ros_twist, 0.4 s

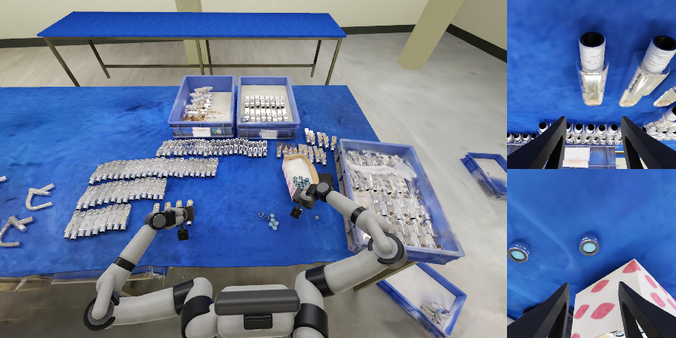R 463 -259 84, 19 -11 -98, 57 82 2, 41. L 430 308 79, 54 6 -84, -11 99 -1, 45. Camera -69 18 1013, 63 -3 -77, -4 -100 2

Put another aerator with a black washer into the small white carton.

right_twist: {linear: {x: -0.006, y: -0.002, z: -0.008}, angular: {x: -0.01, y: 0.01, z: 0.01}}
right_gripper: {position: 0.043}
left_twist: {linear: {x: 0.000, y: 0.000, z: 0.000}, angular: {x: 0.00, y: 0.00, z: 0.00}}
left_gripper: {position: 0.046}
